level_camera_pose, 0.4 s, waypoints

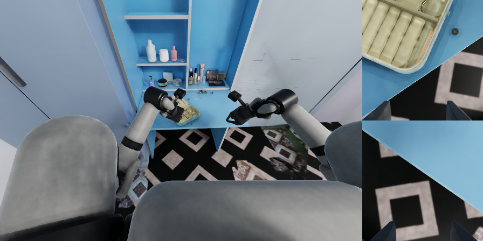R 246 449 449, -36 82 45, 78 0 62, 34. L -16 449 464, 29 82 48, 85 0 -52, 34. Base. Camera 563, 0 72 70, 100 0 0
R562612362464582545578500562034 L496612366529582548585500448034 B500500500

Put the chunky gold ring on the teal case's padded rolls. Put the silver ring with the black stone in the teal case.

R562612362464582545578500562035 L496612366529582549585500448034 B520502500
